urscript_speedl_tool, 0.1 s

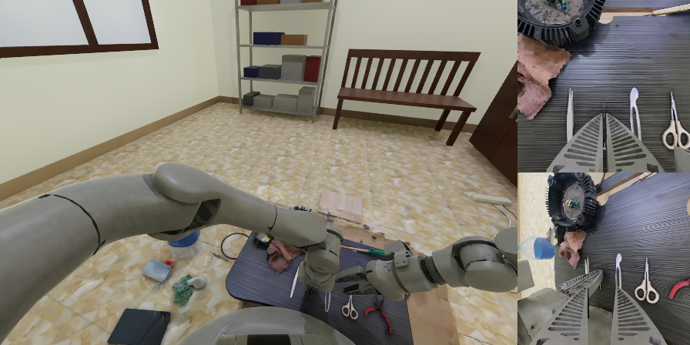R 257 627 345, -54 79 29, 73 61 -30, 43. L 188 712 387, 11 96 25, 92 0 -39, 2. Base. Camera 728, 0 54 84, 100 -1 0

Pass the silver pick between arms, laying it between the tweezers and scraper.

speedl(in_tool([0.000, 0.000, 0.000, 0.00, 0.00, 0.00]), a=5) # right
rq_move(159) # right
speedl(in_tool([0.000, -0.031, -0.005, 0.08, -0.01, 0.01]), a=5) # left
rq_move(179) # left
set_base([0.000, 0.000, 0.00])
